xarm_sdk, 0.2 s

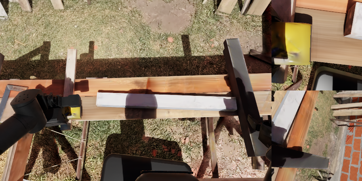R 358 -433 193, 75 30 -59, 37 -93 -1, 105. L 399 390 36, 4 -12 -99, -100 -10 -3, 73. Camera 159 60 1014, 33 -1 -94, -2 -100 0
right.set_servo_cartesian([357.8, -432.8, 192.8, -179.3, -53.9, 21.0])
right.set_gripper_position(850)
left.set_servo_cartesian([398.5, 389.6, 35.9, -178.4, -7.1, -84.7])
left.set_gripper_position(589)

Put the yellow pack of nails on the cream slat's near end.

left.set_servo_cartesian([398.6, 388.7, 33.9, -178.6, -7.2, -84.7])
left.set_gripper_position(258)
